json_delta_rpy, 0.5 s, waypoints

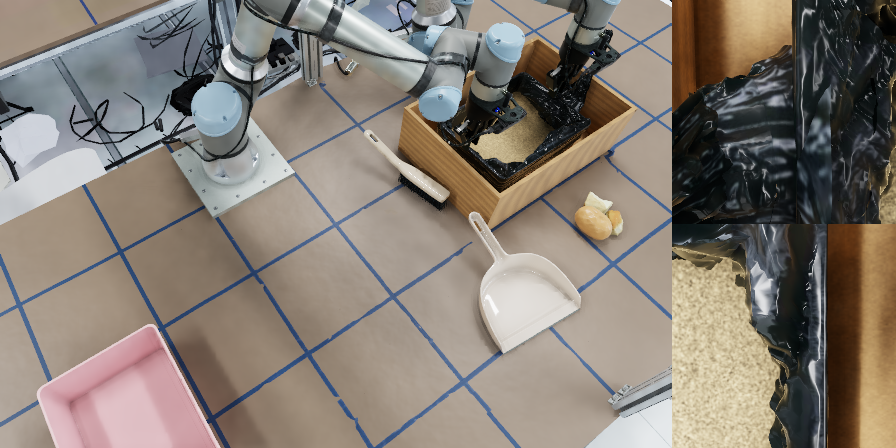R 373 119 119, 0 0 -100, 1 -100 0, 29. L 371 433 119, 0 0 -100, 1 -100 0, 28. Camera 872 -635 1098, -43 30 -85, 57 82 0

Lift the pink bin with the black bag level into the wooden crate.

{"right": {"position": {"x": 0.8, "y": 8.7, "z": 41.0}, "rotation": {"roll": 0.1, "pitch": -0.1, "yaw": 0.3}, "grip": 0.86}, "left": {"position": {"x": 0.9, "y": -8.1, "z": 42.2}, "rotation": {"roll": 0.2, "pitch": -0.1, "yaw": 0.2}, "grip": 0.86}}
